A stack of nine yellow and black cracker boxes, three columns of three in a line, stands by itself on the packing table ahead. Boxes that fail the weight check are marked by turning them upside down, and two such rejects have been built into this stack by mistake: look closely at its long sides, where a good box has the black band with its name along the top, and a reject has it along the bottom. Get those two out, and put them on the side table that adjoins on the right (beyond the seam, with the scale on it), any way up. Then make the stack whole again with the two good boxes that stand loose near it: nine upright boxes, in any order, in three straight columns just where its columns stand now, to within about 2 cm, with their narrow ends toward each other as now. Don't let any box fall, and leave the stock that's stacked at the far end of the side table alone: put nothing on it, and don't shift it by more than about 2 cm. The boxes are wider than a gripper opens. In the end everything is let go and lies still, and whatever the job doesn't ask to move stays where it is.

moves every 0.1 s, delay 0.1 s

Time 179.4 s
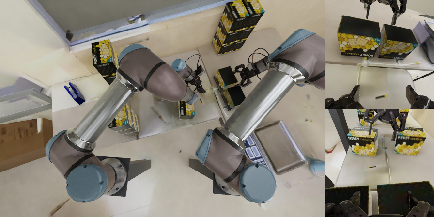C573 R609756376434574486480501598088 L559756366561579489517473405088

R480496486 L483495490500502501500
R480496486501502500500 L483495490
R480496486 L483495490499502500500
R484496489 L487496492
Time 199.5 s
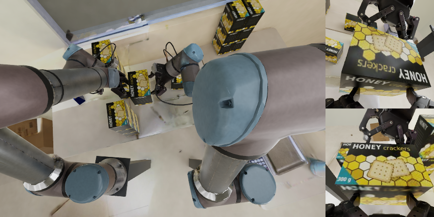C573 R472688339436576493485497599088 L450688333563574477514460409088

R475487499 L487486502
R475487499 L487486503501499499500
R475486499 L486485503
R472486499 L484484503502499498500
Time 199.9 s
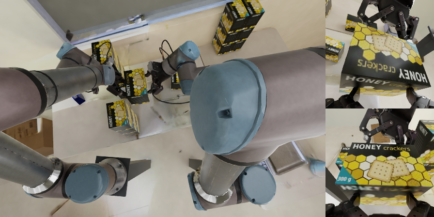C573 R468685339436576492484497599088 L446685332564574478514460409088

R471486499 L483484503
R471485499500498501500 L483483503502499498500
R471485499 L483483503
R471485499 L483484503501498498500
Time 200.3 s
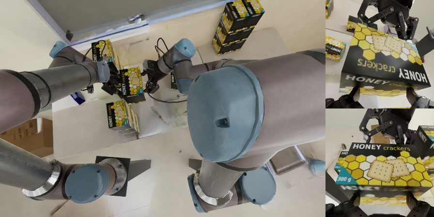C573 R464682339436576492483497599088 L441682333565573479515460409088

R471486499 L483485503
R472487499 L483485503
R470487500500498500500 L482486503
R470488500 L481486503501499499500
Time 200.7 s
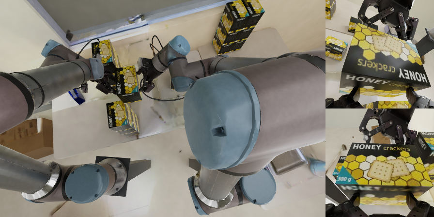C573 R459679339436576491482497598088 L436679333566573480516460410088

R470488500 L481486503
R469488500 L481486503501499498500
R470490500 L481488503
R470490500500498501500 L482488504501498498500
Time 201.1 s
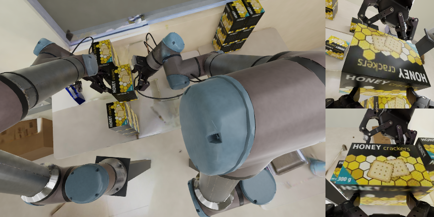C573 R453676340436576490481497598088 L430676333566572480517460410088

R471491500 L483489504
R470492501 L482490505
R468492501 L480490505
R473493500 L484492505
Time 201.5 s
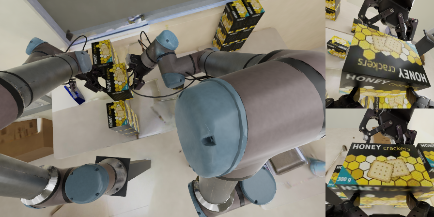C573 R448674341436576490481497598088 L425674333567572481518460410088

R473495501 L484494505501499498500
R471497501 L482496505
R470498502500498500500 L481497506
R475498501 L486497505
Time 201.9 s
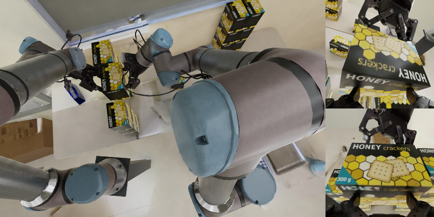C573 R443673341436576490480497598088 L420673334568571482518460410088

R474501502 L486500506501499498500
R473504502 L485502506
R475505502 L486503507
R475508502 L486506507501499498500
